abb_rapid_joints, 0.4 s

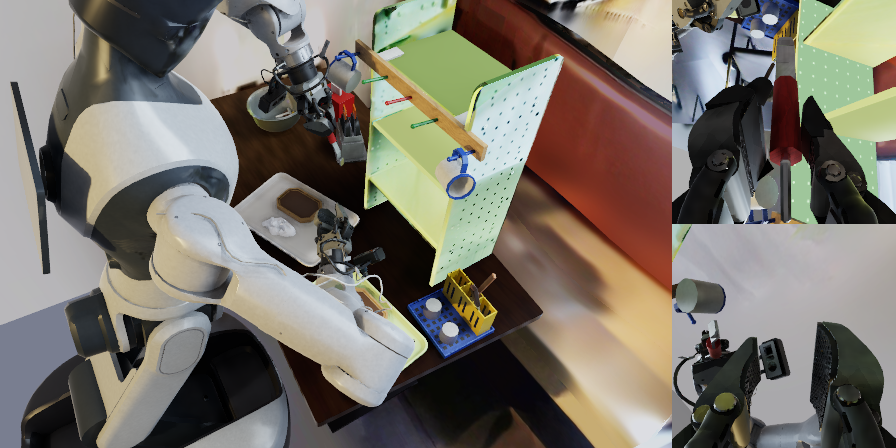R joints -17 -36 -38 -105 116 -44 43, 324 -45 208, 45 87 19, -58 45 -68, 30. L joints -89 -93 73 -121 121 34 9, 354 34 373, 19 -46 -87, 87 49 -7, 15. Camera -40 -735 1077, 31 57 -76, 88 -47 0
T_ROB_R: MoveAbsJ [-17.4,-36.3,-37.5,-104.9,116.1,-44.4,43.1], vmax, fine, tool0;
T_ROB_R: g_MoveTo 29.8;
T_ROB_L: MoveAbsJ [-88.5,-92.6,73.0,-120.9,120.6,34.3,8.6], vmax, fine, tool0;
T_ROB_L: g_MoveTo 15.2;

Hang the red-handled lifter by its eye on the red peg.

T_ROB_R: MoveAbsJ [-27.7,-36.3,-26.1,-108.0,116.5,-50.3,46.0], vmax, fine, tool0;
T_ROB_R: g_MoveTo 30.3;
T_ROB_L: MoveAbsJ [-89.1,-93.9,71.2,-118.8,119.0,35.0,10.9], vmax, fine, tool0;
T_ROB_L: g_MoveTo 0.0;
